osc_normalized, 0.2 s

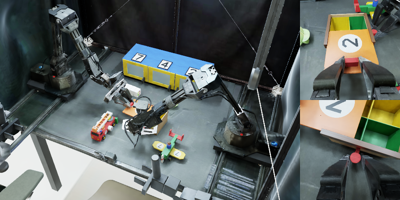R -127 -61 33, 62 15 -77, 24 -97 0, 18. L -38 43 74, -12 -90 -42, -99 13 0, 24. Camera -963 -468 1076, 67 30 -68, 41 -91 0

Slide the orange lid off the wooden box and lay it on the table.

[-0.001, -0.002, 0.001, -0.004, 0.003, 0.000, 1.00, 0.010, 0.083, 0.005, 0.000, 0.000, 0.000, 1.00]
